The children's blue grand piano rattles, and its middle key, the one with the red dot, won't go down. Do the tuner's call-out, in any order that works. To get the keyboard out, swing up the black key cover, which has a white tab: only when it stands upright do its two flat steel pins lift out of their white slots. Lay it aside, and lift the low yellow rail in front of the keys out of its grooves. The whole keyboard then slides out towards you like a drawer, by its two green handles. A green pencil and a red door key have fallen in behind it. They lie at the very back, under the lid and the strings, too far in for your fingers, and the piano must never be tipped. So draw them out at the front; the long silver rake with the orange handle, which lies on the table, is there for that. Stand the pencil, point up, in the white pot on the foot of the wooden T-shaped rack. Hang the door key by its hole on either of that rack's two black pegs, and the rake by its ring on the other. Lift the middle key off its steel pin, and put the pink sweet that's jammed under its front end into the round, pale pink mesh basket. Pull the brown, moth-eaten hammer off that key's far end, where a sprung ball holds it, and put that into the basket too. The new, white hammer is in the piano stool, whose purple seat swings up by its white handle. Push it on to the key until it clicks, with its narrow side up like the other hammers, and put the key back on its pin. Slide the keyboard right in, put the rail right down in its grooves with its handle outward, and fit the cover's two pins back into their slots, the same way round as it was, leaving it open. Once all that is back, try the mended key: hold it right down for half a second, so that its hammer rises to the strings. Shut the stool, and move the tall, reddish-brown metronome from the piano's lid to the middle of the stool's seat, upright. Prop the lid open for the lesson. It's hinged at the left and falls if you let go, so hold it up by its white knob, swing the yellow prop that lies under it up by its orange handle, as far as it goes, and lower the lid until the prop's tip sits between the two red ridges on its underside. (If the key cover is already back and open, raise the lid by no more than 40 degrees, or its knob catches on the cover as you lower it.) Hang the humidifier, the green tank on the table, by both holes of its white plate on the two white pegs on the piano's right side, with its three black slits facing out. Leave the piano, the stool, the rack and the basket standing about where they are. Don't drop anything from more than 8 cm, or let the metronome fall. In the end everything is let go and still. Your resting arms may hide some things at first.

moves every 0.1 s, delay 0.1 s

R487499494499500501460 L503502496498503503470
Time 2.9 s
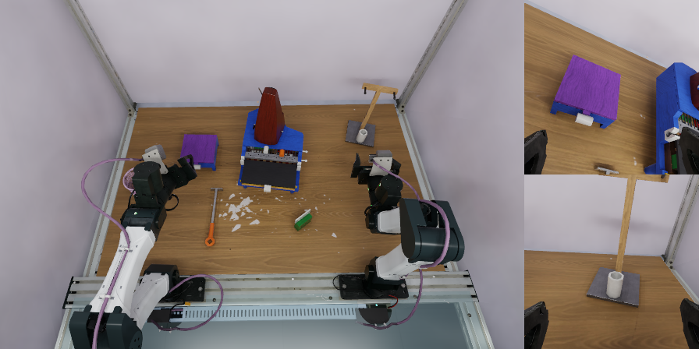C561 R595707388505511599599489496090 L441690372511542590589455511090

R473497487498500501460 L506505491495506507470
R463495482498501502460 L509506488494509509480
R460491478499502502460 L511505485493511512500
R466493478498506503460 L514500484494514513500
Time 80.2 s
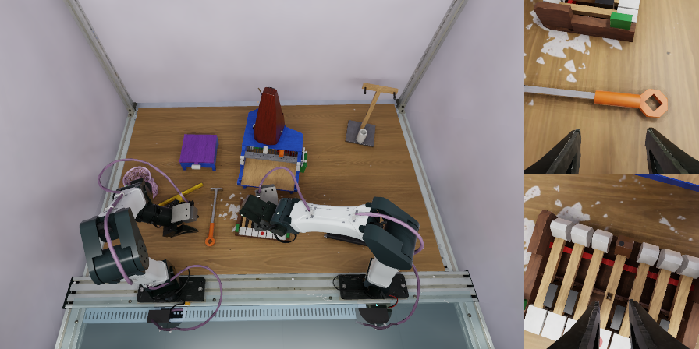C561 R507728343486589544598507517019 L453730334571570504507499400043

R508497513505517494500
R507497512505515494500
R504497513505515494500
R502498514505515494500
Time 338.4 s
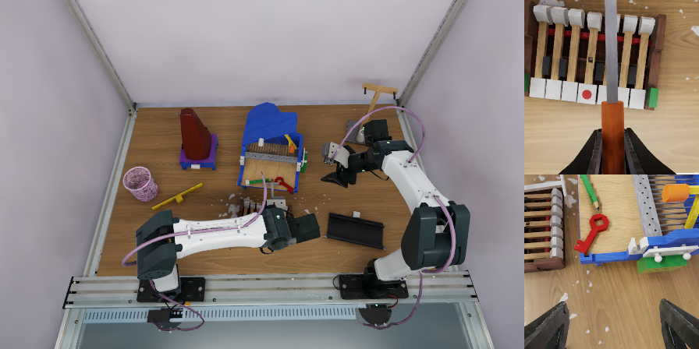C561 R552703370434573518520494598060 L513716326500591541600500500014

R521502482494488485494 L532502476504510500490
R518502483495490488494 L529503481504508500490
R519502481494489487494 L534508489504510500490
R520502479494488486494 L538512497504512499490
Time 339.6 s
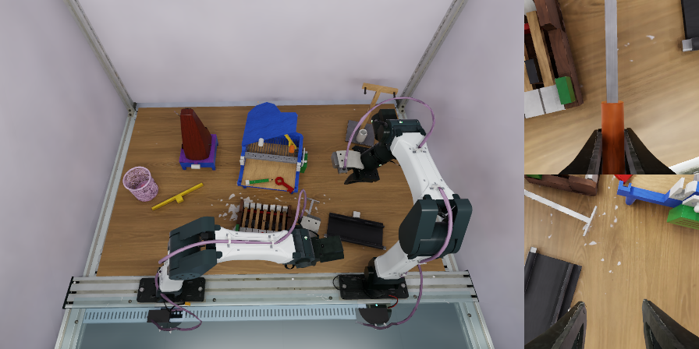C561 R567701362461592500490495599037 L535729320512591541594503466014

R519499481493490488500 L525522519501507496490
R513500483493493491500 L519523514501505497490
R509501486494496494500 L514521510501503497490
R506501488494497496500 L510522508501502498490
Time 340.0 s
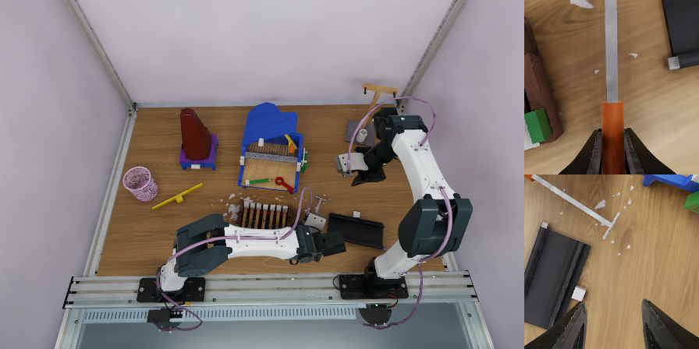C561 R571700360469595497482497598037 L539733323516590540592501461014

R505501490495498497500 L508523507
R504501490495498497500 L507522507
R503500491495499498500 L507518507
R502500494496499498500 L507517507
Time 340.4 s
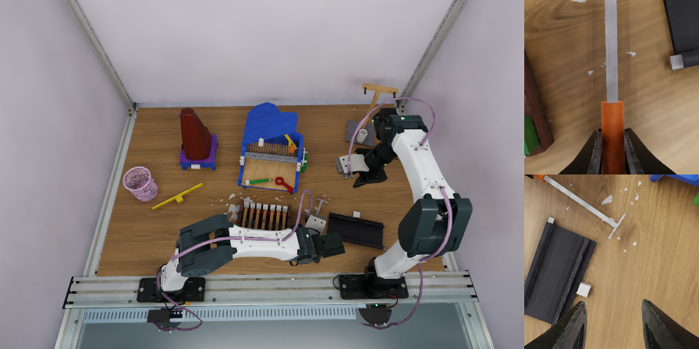C561 R572700359471596494480500598037 L540738323517590540592501460014

R501500497 L507517507
L506519507
L505518507
L505515507
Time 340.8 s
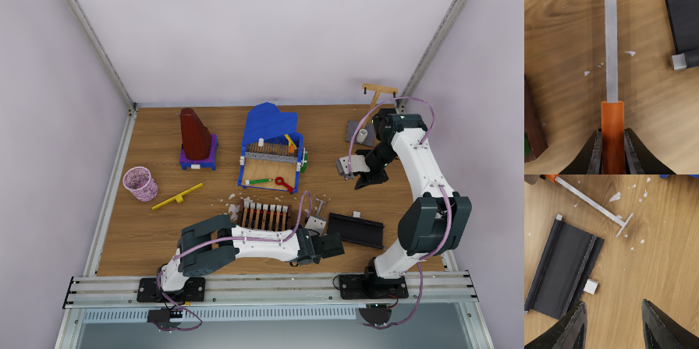C561 R573700357473596491480504598037 L541740323518590540592500460014

L506512507
L506510507
L505510507
L505510507
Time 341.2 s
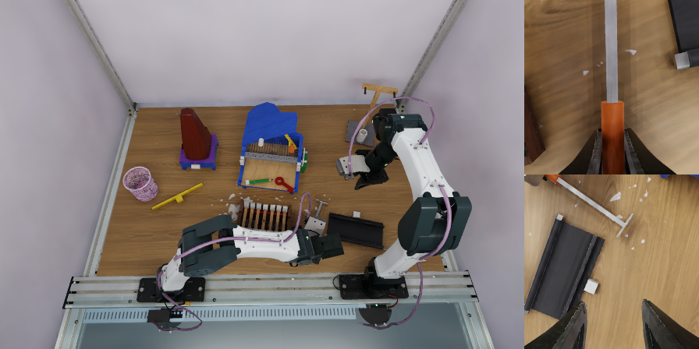C561 R573700357473596491480504598037 L541741324518590540592500460014

L504509506
L503506505
L502501503
hold
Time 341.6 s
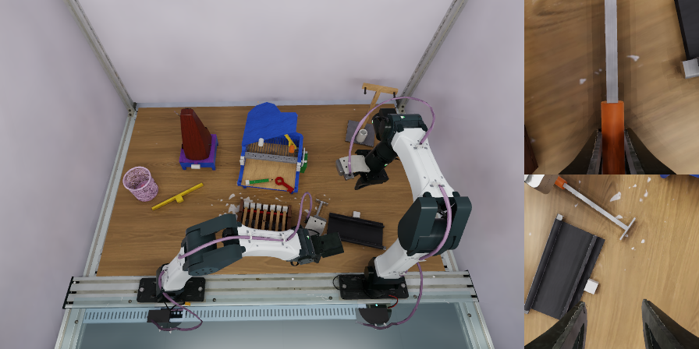C561 R573700357473596491480504598037 L542743325518590541591500460014

hold
hold
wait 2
L499500500500500500523
L499500500500500500523
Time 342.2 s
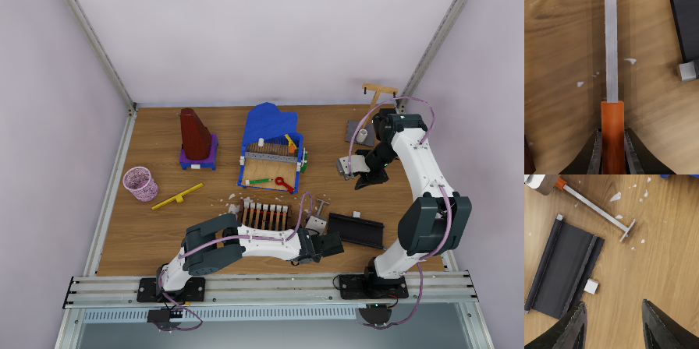C561 R573700357473596491480504598037 L542743325518589541591500459014

L499499500500500500521
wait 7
L498489495
L495479490
R492509491502493499500 L493470486
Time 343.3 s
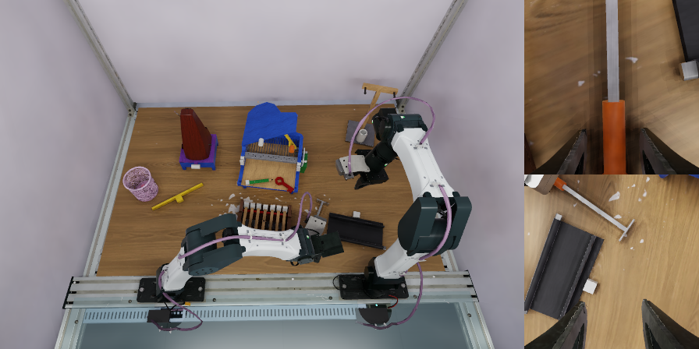C561 R573700358473596491480503598037 L542743325518590541591500459035

R483517482503486497500 L492462484
R482518481503485497500 L494467485
R479518477505481495500 L483472486501507499508
R480518479508480494500 L472476489502513497508
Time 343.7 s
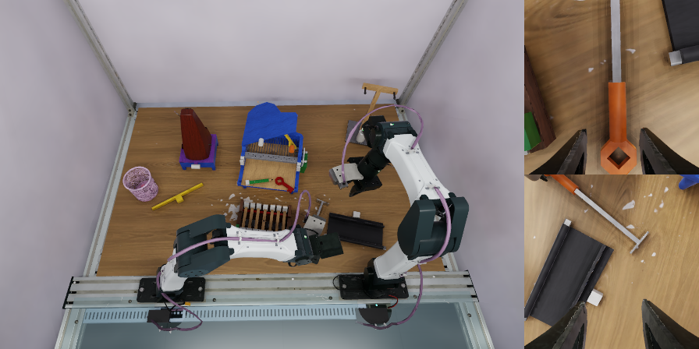C561 R569705354474596487472505596037 L540737323518590540591500459035

R485517481507482494500 L471480491502514497505
R483519480507480494500 L473477492503518494500
R483521481508480493500 L480477494503521491500
R486519483507483494500 L483485495503519493500
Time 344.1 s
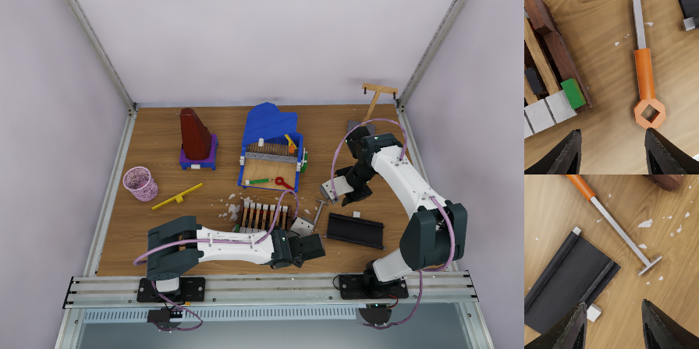C561 R562711347481597488454502589037 L528731319524589539585500447043

R483520480507481494500 L480484498503520493500
R483520482509480494500 L482482499503522491500
R486519484507483494500 L483487498502519493500
R484521481507481494500 L479486500503521493500
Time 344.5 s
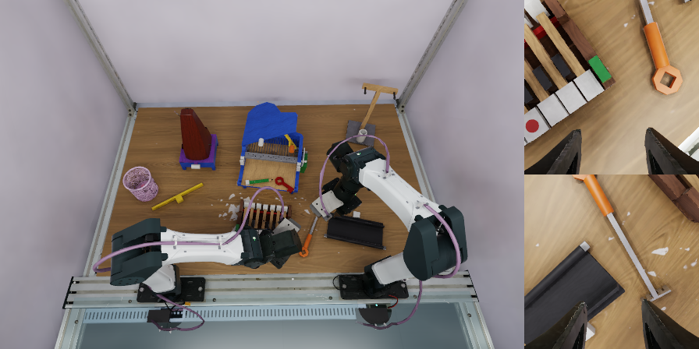C561 R555717340487599488438501578037 L518728318535587535574497433043

R483521483508481494500 L481485501503524492500
R486519484508483494500 L483491500503521494500
R484520482508482494500 L479490501503522494500
R483521483509482494500 L480490501503525493500
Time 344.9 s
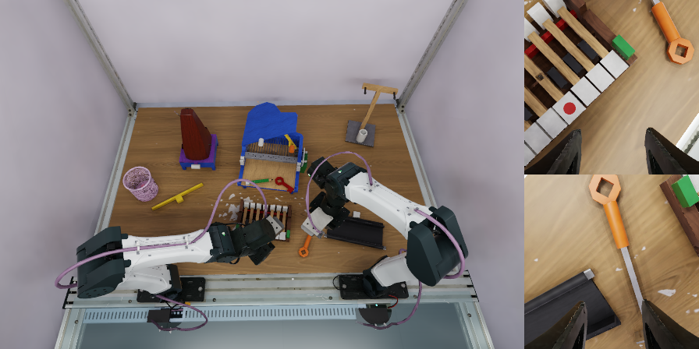C561 R549724333494599490424502565037 L508725320544584531563496422043

R486518486508484495500 L483494500502522494500
R484521483507483495500 L480494502502523494500
R483523484507484494500 L482494499502525494500
R486521485506486494500 L485498496501523496500
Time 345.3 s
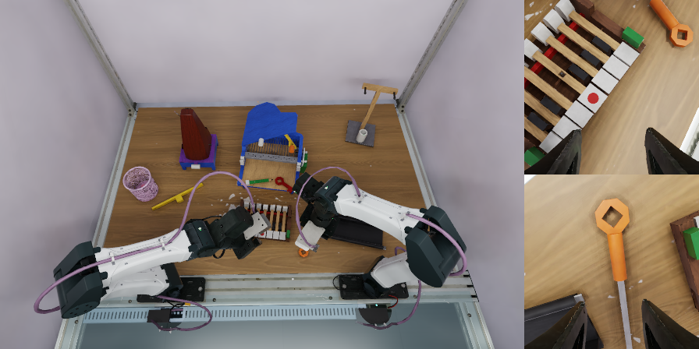C561 R543729327498600495413501549037 L500723322553581526549495413043

R493516490504491495500 L481499498501522496500
R501509500504498497500 L481500496501525496500
R505505503503501498500 L477503499500526496500
R506505501502501497500 L475503501500526496500
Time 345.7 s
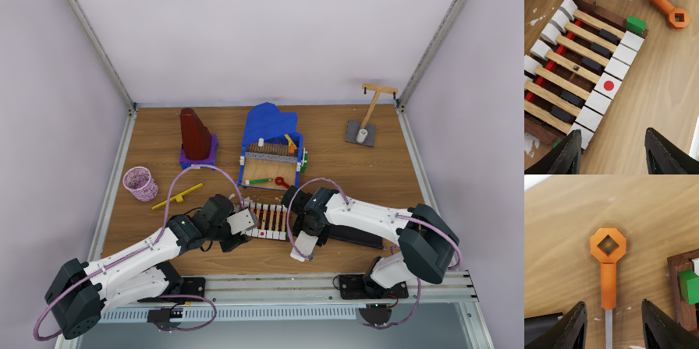C561 R539732324501600498408501539037 L492722326559578520537496407043

R507505500502501497500 L480502497500527495500
R507505499502501497500 L482502495499527495500
R506504499501501497500 L484499497499527493500
R504501500 L486495500500526492500
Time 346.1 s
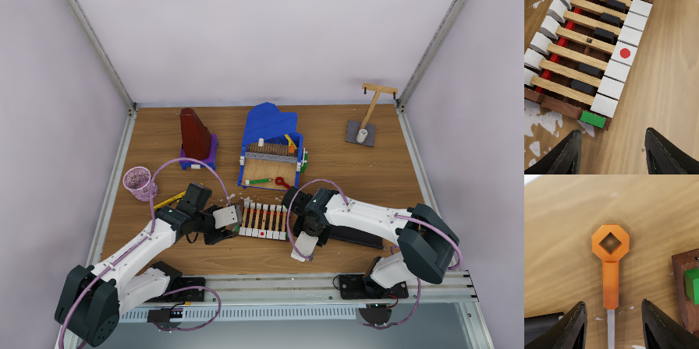C561 R540733324502600499408503540037 L482726329561578510522496403043

R501499500 L490490504502524491500
L493488503503522490500
L495488501502519491500
L500488498501515492500
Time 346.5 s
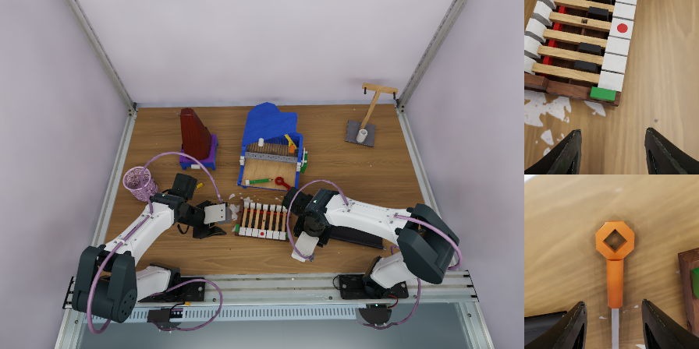C561 R540733324503600500409503541037 L475727331564577501506496400043

L502488498500512492500
L502488499499510492500
L500489502498508493500
L500489503498508493500
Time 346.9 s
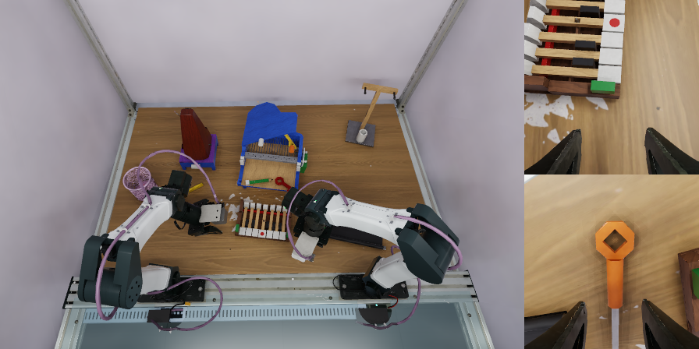C561 R540733324503600500409503541037 L473727332566575496496499400043

L501489502498508493500
L500489502498507493500
L502489501498505493500
L504489500497504493500
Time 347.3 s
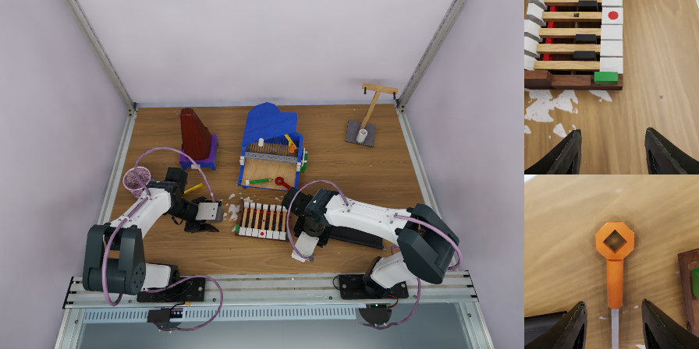C561 R540733324503600500409503540037 L470727333566575493490500400043

L507488498497503493500
L508488499496502494500
L508488499496501494500
L508488500496500494500
